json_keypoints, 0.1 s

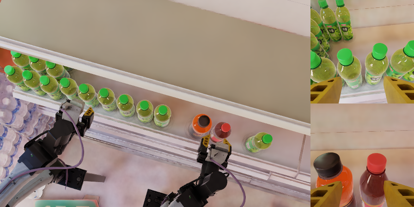R 264 -307 221, 97 1 -24, 0 -100 -1, 49. L 239 163 249, 86 -10 -50, -11 -99 1, 50. Camera 56 -145 1495, 21 6 -98, 28 -96 0
{"right": {"points": [146.9, -308.1, 249.7, 263.4, -272.8, 221.6, 263.6, -342.1, 221.1]}, "left": {"points": [135.8, 174.6, 309.5, 235.2, 128.2, 249.7, 242.8, 197.7, 249.3]}}

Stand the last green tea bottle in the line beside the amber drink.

{"right": {"points": [158.8, -358.5, 265.1, 276.7, -346.9, 225.1, 262.8, -415.6, 225.7]}, "left": {"points": [135.9, 174.6, 309.5, 235.2, 128.2, 249.5, 242.8, 197.6, 249.1]}}
